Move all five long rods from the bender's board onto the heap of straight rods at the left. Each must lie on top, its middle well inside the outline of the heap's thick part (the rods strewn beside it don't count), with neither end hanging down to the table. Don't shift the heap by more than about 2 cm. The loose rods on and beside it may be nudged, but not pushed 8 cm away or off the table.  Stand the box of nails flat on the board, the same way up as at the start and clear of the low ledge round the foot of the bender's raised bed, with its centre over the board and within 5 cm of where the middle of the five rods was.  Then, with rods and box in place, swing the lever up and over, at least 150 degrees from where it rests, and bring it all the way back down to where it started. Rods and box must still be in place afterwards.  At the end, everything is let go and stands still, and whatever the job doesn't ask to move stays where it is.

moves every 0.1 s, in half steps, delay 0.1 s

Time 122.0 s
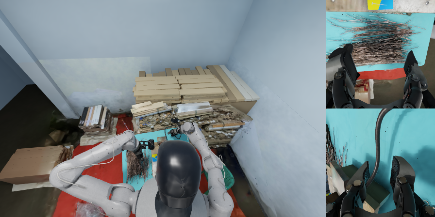C548 R515765406434573520575560529035e588731323 L463734341526597504516500401076e390657287

R490506499 L490496497
R494504500 L494498496
R496502498e502490506 L498498496
R498502500e504490504
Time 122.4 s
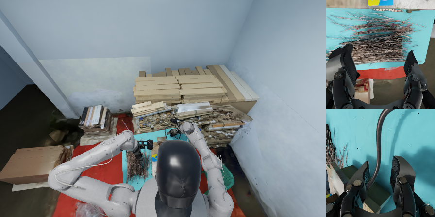C548 R513766406433572519573561529035e587730324 L462734340526597504516500401076e389658286

R502502502
hold
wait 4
R484514503
R468528506
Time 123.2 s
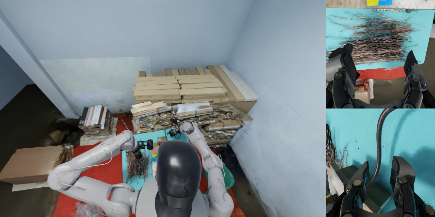C548 R512768407433572519574561529035e586730324 L462734340526597504516500401076e389658286

R464534505
R468532504
R478524502
R484518501
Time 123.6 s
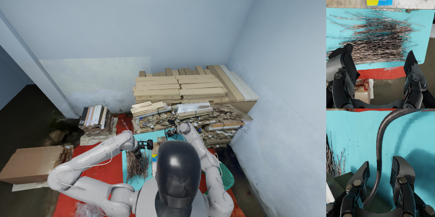C548 R507772408433572519574561529035e582730325 L462734340526597504516500401076e389658286

R492510501
R496506498
R498502498498498500466
R498504498498498500466
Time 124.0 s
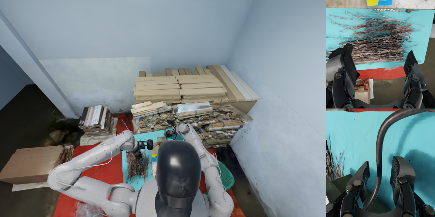C548 R506774408433572518574561529022e580730325 L462734340526597504516500401076e389658286

R498500500500500500478
R498500500502500500486
R498492506508500501486
R497486512512500501486
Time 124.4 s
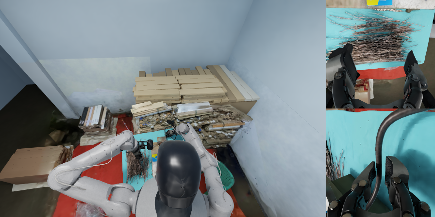C548 R506773409433572519574561530015e580730325 L462734340526597504516500401076e389658286

R495472520522500504490
R494458529531500506490
R494448531537500507490
R494442531541498507490
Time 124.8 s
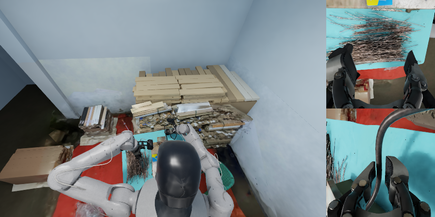C548 R505766414431564533572556541015e584732324 L462734340526597504516500401076e389658286

R496438524541498507490
R499438520541500507490
R499436514541500507490
R501436510541500507490
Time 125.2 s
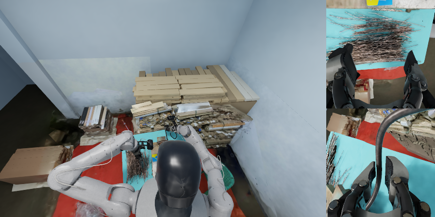C548 R504753418428549549569545556015e589734321 L462734340526597504516500401076e389658286

R502434506541500507490
R502434502541500507490
R504436496539500507490
R503436492539500507490
